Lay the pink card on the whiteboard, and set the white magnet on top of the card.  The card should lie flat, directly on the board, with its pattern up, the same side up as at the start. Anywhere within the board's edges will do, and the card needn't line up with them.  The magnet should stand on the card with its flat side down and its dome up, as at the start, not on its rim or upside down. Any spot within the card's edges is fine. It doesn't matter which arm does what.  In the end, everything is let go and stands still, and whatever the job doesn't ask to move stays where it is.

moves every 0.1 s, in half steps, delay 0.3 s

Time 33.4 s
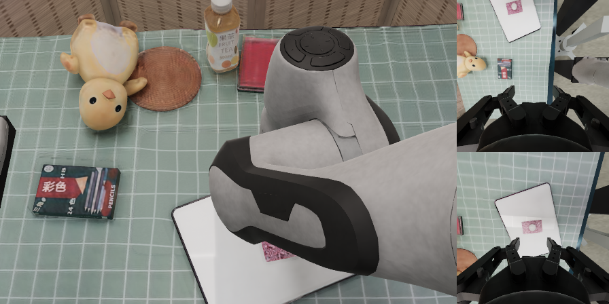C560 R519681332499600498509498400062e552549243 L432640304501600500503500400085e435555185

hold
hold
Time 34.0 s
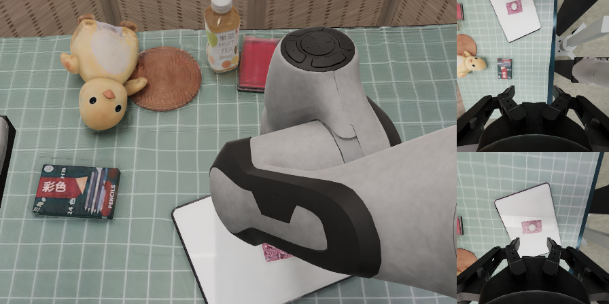C560 R519681332499600498509498400062e553549243 L432640304501600500503500400085e435555185

hold
hold
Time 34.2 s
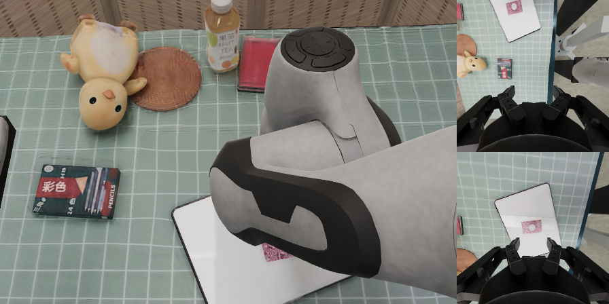C560 R519681332499600498509498400062e553549243 L432640304501600500503500400085e435555185

hold
hold
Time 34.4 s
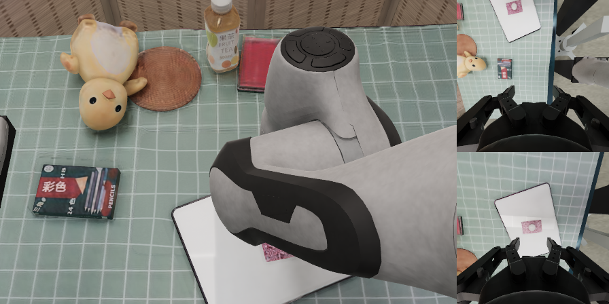C560 R519681332499600498509498400062e553549243 L432640304501600500503500400085e435555185

hold
hold
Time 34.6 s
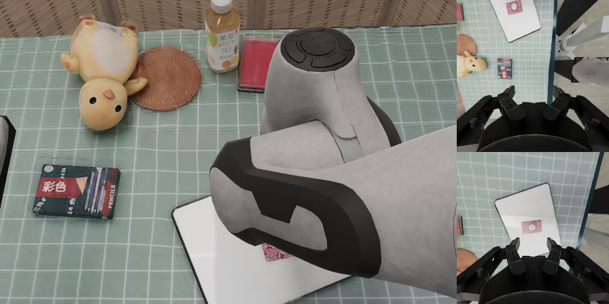C560 R519681332499600498509498400062e553549243 L432640304501600500503500400085e435555185

done
